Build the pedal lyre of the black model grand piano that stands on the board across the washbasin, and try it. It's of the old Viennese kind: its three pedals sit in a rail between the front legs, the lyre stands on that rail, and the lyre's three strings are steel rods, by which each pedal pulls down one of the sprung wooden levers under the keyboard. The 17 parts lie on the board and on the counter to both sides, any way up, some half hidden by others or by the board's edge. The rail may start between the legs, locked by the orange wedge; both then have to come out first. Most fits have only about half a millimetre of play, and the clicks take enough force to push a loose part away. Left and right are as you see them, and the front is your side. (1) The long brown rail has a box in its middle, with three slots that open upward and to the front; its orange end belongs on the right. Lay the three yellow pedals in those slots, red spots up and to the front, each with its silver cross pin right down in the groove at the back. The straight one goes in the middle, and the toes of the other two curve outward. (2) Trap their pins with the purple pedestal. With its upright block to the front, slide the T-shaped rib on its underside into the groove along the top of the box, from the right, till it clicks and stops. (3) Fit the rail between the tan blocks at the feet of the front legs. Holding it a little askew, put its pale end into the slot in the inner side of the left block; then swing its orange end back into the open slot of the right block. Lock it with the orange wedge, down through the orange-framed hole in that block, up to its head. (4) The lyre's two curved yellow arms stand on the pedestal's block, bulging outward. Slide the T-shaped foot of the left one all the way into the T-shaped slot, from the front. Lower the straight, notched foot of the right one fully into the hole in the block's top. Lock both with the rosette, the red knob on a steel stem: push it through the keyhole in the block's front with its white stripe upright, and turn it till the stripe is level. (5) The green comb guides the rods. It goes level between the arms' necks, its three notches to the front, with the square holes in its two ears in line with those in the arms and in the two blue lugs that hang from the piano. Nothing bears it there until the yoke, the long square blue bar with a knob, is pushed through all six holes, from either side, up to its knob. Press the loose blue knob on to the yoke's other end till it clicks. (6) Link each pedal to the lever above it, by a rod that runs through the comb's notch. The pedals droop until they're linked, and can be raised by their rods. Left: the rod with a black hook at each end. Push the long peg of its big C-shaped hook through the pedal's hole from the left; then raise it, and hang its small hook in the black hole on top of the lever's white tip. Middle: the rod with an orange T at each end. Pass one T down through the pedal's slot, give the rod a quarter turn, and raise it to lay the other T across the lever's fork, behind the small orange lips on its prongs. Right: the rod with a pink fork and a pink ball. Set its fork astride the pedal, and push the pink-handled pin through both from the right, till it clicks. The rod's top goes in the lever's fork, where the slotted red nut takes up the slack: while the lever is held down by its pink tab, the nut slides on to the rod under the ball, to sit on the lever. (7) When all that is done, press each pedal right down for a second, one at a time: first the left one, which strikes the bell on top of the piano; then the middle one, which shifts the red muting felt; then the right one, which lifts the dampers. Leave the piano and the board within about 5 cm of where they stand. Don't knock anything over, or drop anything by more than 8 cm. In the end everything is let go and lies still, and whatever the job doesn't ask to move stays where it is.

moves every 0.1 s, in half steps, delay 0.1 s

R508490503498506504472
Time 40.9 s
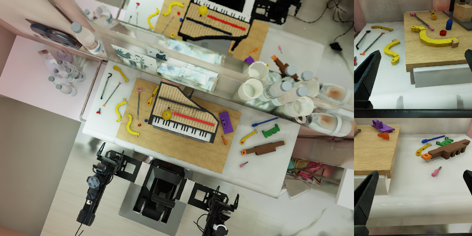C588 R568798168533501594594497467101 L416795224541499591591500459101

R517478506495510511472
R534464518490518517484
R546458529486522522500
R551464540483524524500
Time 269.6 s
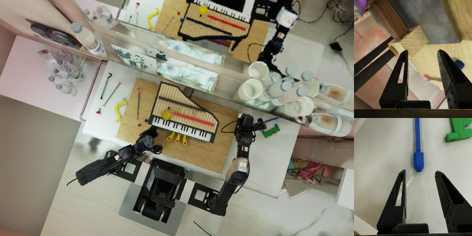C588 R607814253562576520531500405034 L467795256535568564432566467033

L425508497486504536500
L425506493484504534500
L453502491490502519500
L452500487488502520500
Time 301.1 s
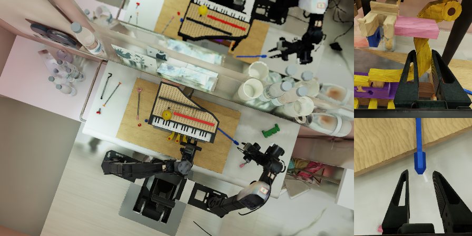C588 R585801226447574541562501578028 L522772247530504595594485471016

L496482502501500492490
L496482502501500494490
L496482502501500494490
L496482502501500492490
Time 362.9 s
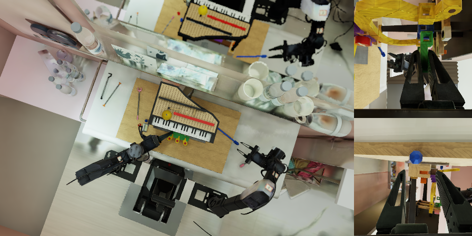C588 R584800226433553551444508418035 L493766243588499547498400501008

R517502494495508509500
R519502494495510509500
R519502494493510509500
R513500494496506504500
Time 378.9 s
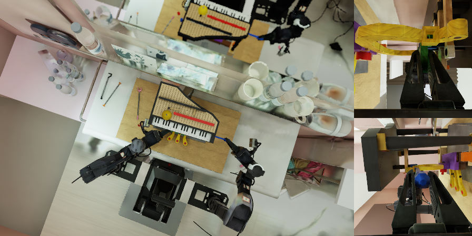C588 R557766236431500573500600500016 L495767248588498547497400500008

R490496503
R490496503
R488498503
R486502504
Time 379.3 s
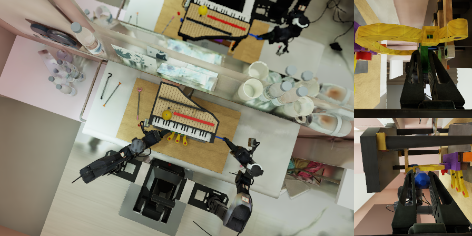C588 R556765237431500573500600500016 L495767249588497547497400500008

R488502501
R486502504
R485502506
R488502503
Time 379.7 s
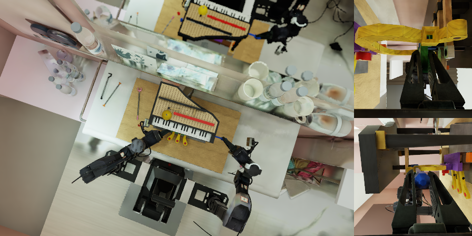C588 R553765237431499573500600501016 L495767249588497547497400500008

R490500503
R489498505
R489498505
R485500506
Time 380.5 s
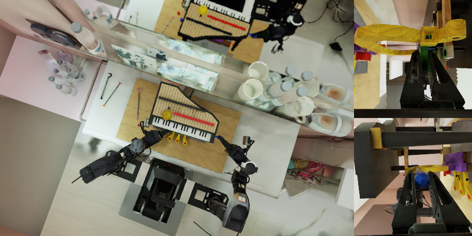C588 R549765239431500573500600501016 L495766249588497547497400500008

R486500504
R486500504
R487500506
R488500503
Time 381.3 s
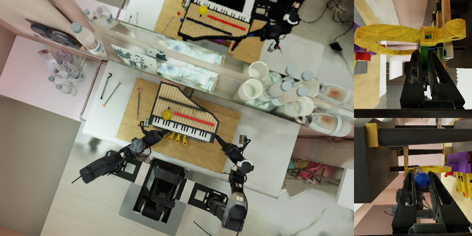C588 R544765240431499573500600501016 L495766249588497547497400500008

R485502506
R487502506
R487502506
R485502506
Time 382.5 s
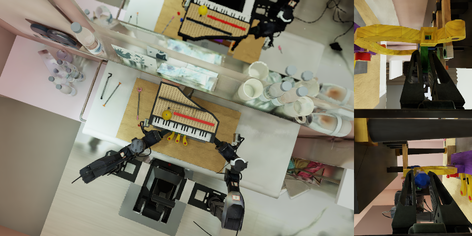C588 R537765242432499573500600501016 L495766249588497547497400500008

R483502508
R487502506
R487504506
R485504508
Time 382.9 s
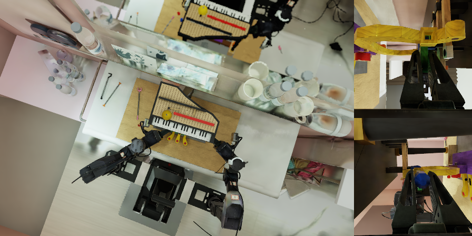C588 R534765243432499573500600501016 L495766249588497547497400500008

R487504508
R487504506
R485502506
R487502506
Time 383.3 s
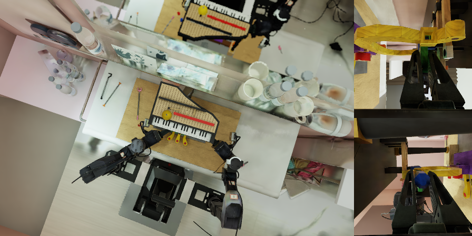C588 R532765244432499573500600501016 L495766249588497547497400500008

R487504506
R485504508
R485504506
R485504506
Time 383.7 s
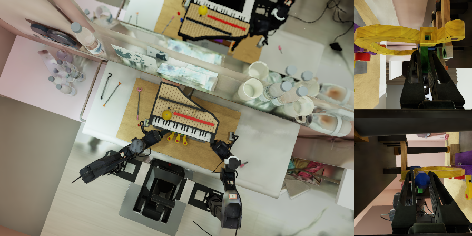C588 R530765244432499573500600501016 L495766249588497547497400500008

R485504506
R487504506
R487504506
R485502506
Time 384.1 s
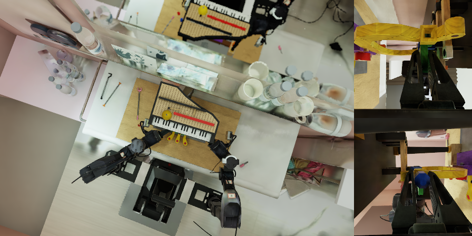C588 R528765245432499573500600501016 L495766249588497547497400500008

R489504505
R494504503
R498502504
R498504504
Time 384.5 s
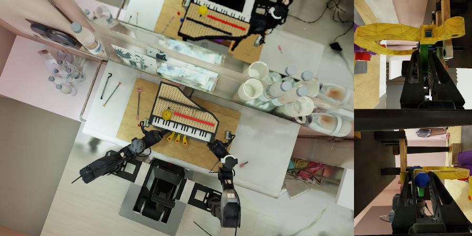C588 R527765245432499573500600501016 L495766249588497547497400500008

R498504504
R498502502
R498504502
R498504502
R498504502
R498504502
R498504502
R498504504
R500504502
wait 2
R500500502500500500514 L500500500500500500514
R500498500500500500509 L500500500500500500510
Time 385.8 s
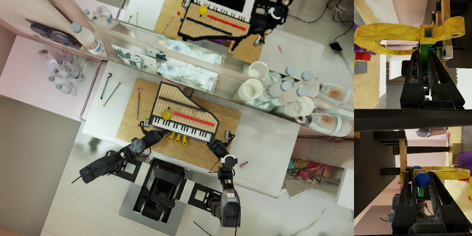C588 R526765246431499573500600501017 L495766249588497547497400500009

R500500500500500500505 L500500500500500500506
hold
R502500498 L498502500
R502502498 L498504498
R509498493 L491504495
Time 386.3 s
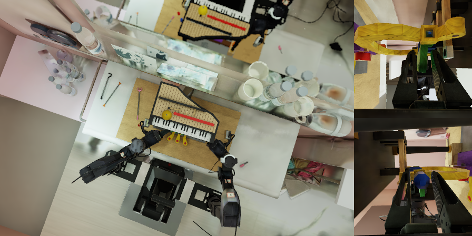C588 R526765246431499573500600501024 L495767249588497547497400500017

R514492486 L483498492
R526494481 L469500490498500502517
R535494476502498498500 L457504493495498505517
R550496476503490494485 L446516506485494512509
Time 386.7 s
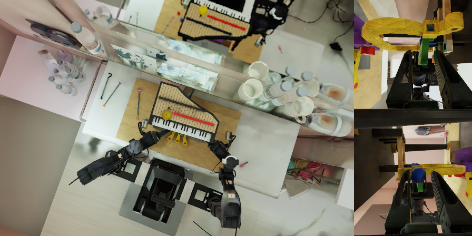C588 R529766243429500571501600500024 L490768247588500547499400502033

R560492479505484491485 L442520519478490519500
R547490492511486489492 L434522520472488519500
R529486505521486488500 L429516516472488517500
R513492505513492492500 L455508509485492510500
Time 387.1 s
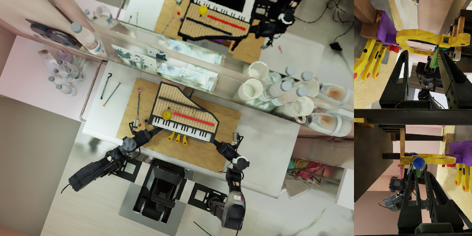C588 R536764239420501560508599509008 L478774250584522550513403521033

R507498511517492492500 L465506510483490508500
R499494508527486487500 L461518511471490513500
R497496512528484485500 L473524523468486516500
R499498512528484485500 L492518533467484514500
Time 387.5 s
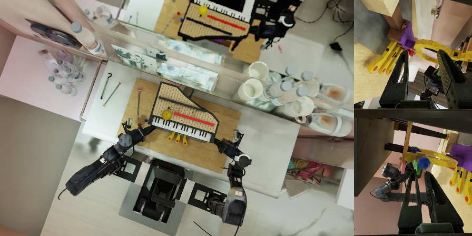C588 R535764240416499554514596523008 L472777251579536550519409536033

R499500512529482487500 L504522534466486516500
R501504512529484487500 L504526534466486516500
R503508512529484487500 L500520530468484516500
R503508508529484487500 L495520529468484516500
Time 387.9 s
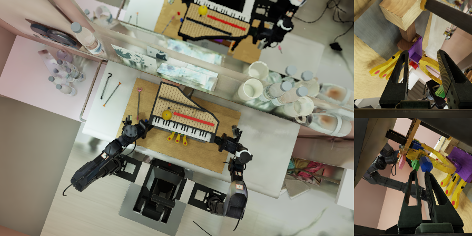C588 R534763241409498542519587545008 L472781257569556546523423559033

R503510508531484486500 L493520525468484516500
R505510507529484487500 L490520521468482516500
R505510507521488491500 L486518518470482516500
R507510507513492494500 L484516516470482516500
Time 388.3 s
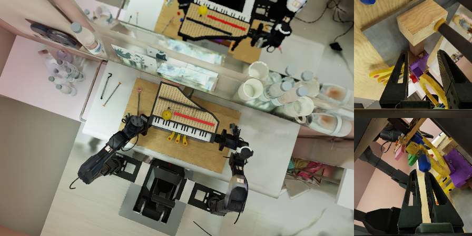C588 R534765241405499530520573565008 L470786261557573538523442578033

R507508505508498497500 L481516512470480516500
R507502505 L481516510470480518500
R504500502 L476516505470480518500
R504500500 L474514503472480517500
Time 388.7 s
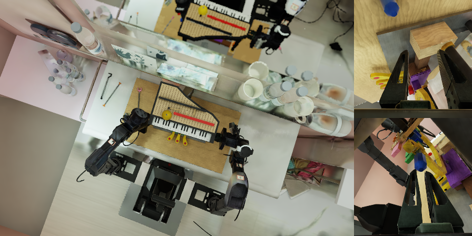C588 R534766242404500527519570568008 L466789262543586527517463591033

R504498500 L472512499472480517500
R504498500 L474510499474480517500
R504498500 L482506502483488512500
R504498500 L486504500487492510500
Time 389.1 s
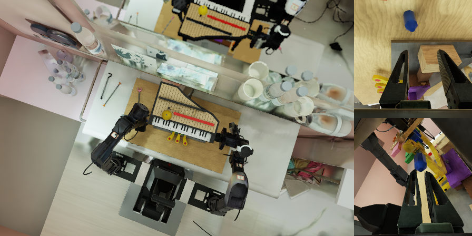C588 R534766242404500527519570568008 L461792261529594514508483598033

R504496500 L483502496487490510500
R504496502 L483504496487488510500
R504498500 L484504498489490509500
L490502501493494505500
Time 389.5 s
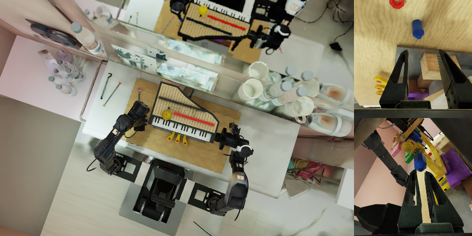C588 R534766242404500527519570569008 L458792260522597506502493600033

L490502501493494505500
R502498500 L488502497491492507500
R502498500 L490504497493492507500
R502496500 L494502501
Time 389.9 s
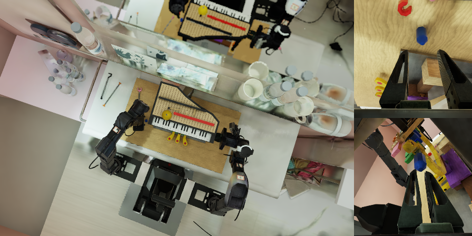C588 R534766242404500527519570569008 L456792259518598503499498600033

hold
hold
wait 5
R494498501
R490494501
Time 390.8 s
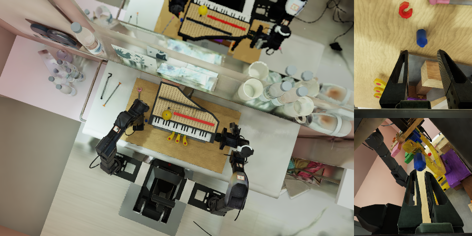C588 R534766242404500528519570568008 L456793260517598502497498600033

R490494499
R486492500
R484494502
R482494500
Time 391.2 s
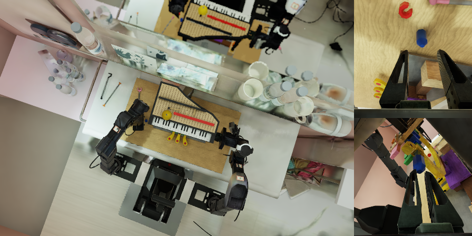C588 R533766243404500528520571568008 L456793260517598502497498600033

R482494500
R484494500
R484496500
R482496500
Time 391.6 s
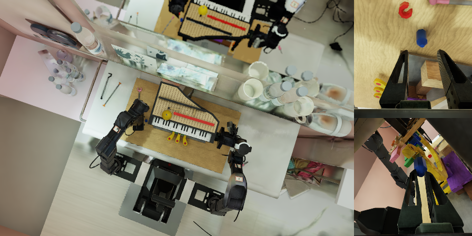C588 R531766243404500528520571568008 L456793260517598502497498600033

R482496500
R480496500
R478498501
R480498500
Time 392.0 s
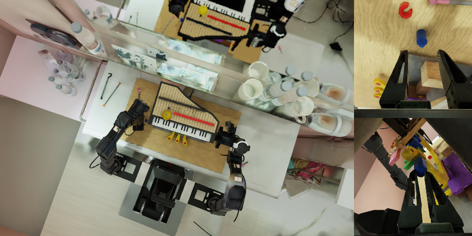C588 R529766244404500529520571568008 L456793260517598502497498600033

R482500502
R480502504
R482502502
R488502499
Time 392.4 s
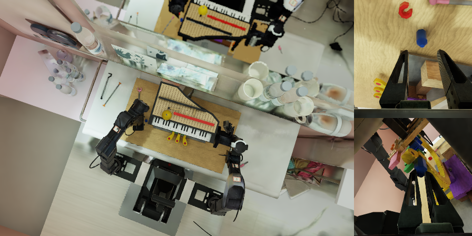C588 R527765244404500529520570568008 L456793260517598502497498600033

R492502499
R492502499
R492502499
R492502499
R492500499
R492502499
R492502499
R492502499
R494502499
R494502499
R494502499
R494502499
R494502499
R494502499
R494502499 L506512499500498498500
R494500499 L512524499500494498500
R494500499 L512532497
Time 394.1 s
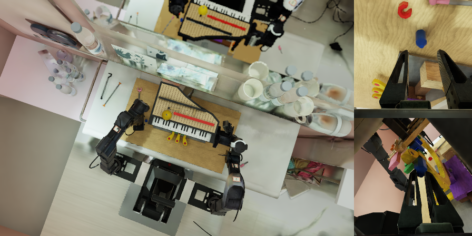C588 R526765244404500529520570569008 L456795260517598502494499600033

R494502499 L512530497500498500500
R494502499 L509524495
R494502499 L508514497
R494500499 L506510497
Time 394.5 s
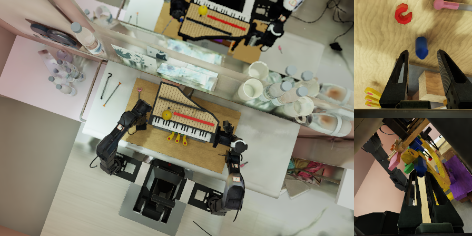C588 R526765244404500529520570569008 L458801260517599502492500600033

R494500499 L506510497
R494502499 L506514497
R494502499 L504510498
R494502499 L504510498
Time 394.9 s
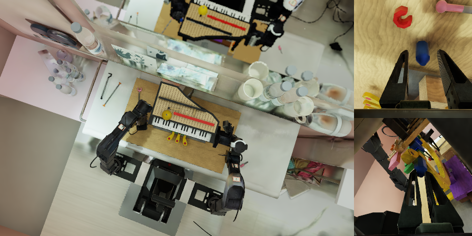C588 R526765244404500529520570569008 L458803260517599502492499600033

R494500499 L506508497
R494500499 L504504498502500500474
R494502499 L504500498502500498474
R494502499 L504498498502500498487
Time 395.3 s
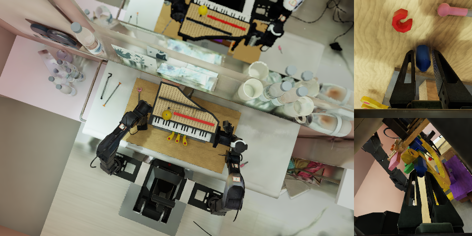C588 R526765244404500529520570569008 L458805260517599502492499600018

R494502499 L504496498502500498492
R494500499 L504498498502502500492
R494500499 L504498498502502500492
R494502499 L504498498
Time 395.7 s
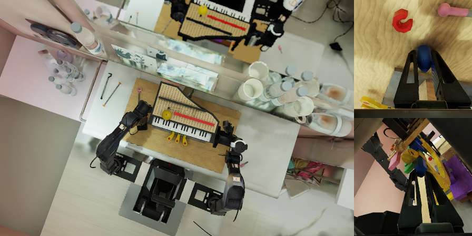C588 R526765244404500529520570569008 L458805260517599503492499600015

R494502499 L504496498
R494502499 L504496498
R494502499 L504498498
R494500499 L504498498
R494500499 L504496498
R494502499 L504498498
R494502499 L504498498
R494502499 L504486498
R494502499 L502474500
R494500499 L504462500500506496490
R494500499 L506454499501510494490
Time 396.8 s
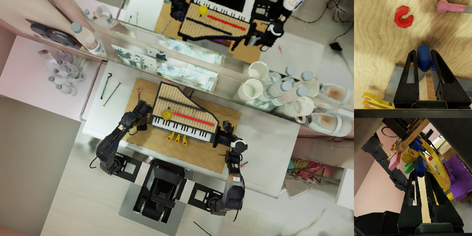C588 R526765244404500529520570569008 L458800260518598502493499600015

R494502499 L512464501505522489490
R494502499 L518474500506532485490
R494502499 L516482498506534483490
R494500499 L514486496506534483490
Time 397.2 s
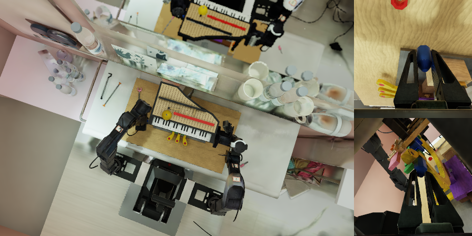C588 R526765244404500529520570569008 L461796259525597501510497599015

R494500499 L514486498508532483490
R494502499 L514484498508532483490
R494502499 L514482498510532483490
R494502499 L514482498512532482490
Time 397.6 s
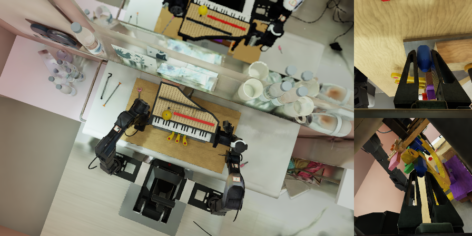C588 R526765244404500529520570569008 L464793258536593497536489593015

R494502499 L514480498514532482490
R494500499 L512480499514532482490
R494500499 L512480499514532482490
R494502499 L512480499514530482490
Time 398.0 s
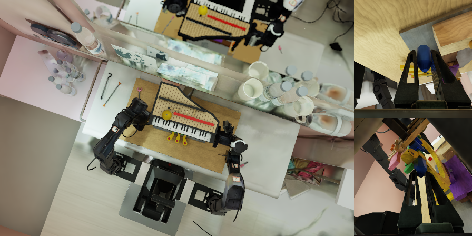C588 R526765244404500529520570569008 L466790258546589495553477582015

R494502499 L512478499516530482490
R494502499 L510478497518530482490
R494502499 L510478497518530482490
R494500499 L510478497518528482490
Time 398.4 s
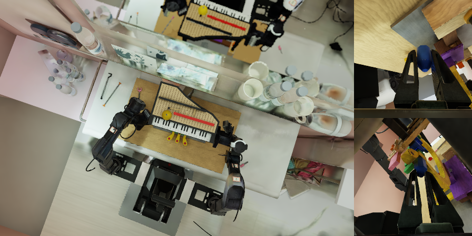C588 R526765244404500529520570569008 L468786257556583493567460563015

R494500499 L512482501518528482490
R494502499 L510484501520528482490
R494502499 L510486503520528482490
R494502499 L510488503522528483490
